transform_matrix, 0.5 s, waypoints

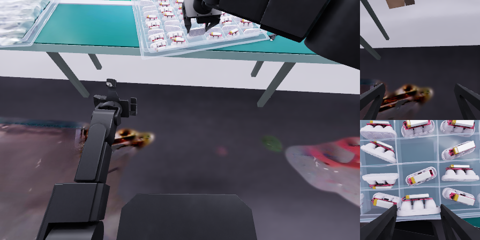R 760 -29 61, 36 8 -93, 18 -98 -2, 61. L 612 269 -140, 85 8 -53, 1 -99 -13, 99. Base. Camera 215 23 372, 51 1 -86, 1 -100 -1
right matrix: 0.916 0.183 0.357 0.760 0.164 -0.983 0.083 -0.029 0.366 -0.017 -0.931 0.061; gripper: 0.061
left matrix: 0.533 0.014 0.846 0.612 -0.102 -0.992 0.080 0.269 0.840 -0.129 -0.527 -0.140; gripper: 0.099
base: 0.000 0.000 0.000

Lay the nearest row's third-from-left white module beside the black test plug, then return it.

right matrix: 0.915 0.181 0.360 0.760 0.164 -0.984 0.076 -0.032 0.368 -0.010 -0.930 0.060; gripper: 0.056
